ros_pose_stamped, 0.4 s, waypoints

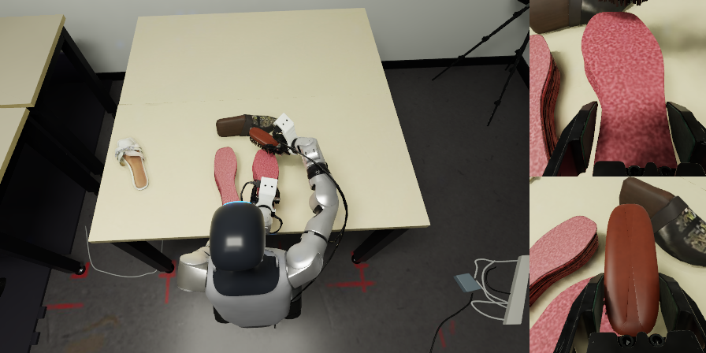R 448 -80 147, 52 68 -52, 77 -64 -7, 43. L 299 -61 97, 87 -11 -47, -18 -98 -11, 59. Camera -139 -43 1031, 46 -1 -89, -5 -100 -1
right_pose: {position: {x: 0.4477, y: -0.0797, z: 0.1467}, orientation: {x: -0.796, y: -0.355, z: -0.430, w: 0.234}}
right_gripper: {position: 0.0427}
left_pose: {position: {x: 0.2985, y: -0.0605, z: 0.0972}, orientation: {x: 0.851, y: -0.107, z: 0.514, w: 0.001}}
left_gripper: {position: 0.0586}

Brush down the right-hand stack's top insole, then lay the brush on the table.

right_pose: {position: {x: 0.4378, y: -0.0901, z: 0.1528}, orientation: {x: -0.789, y: -0.373, z: -0.424, w: 0.242}}
right_gripper: {position: 0.0000}
left_pose: {position: {x: 0.2992, y: -0.0605, z: 0.0970}, orientation: {x: 0.851, y: -0.109, z: 0.513, w: 0.002}}
left_gripper: {position: 0.0454}
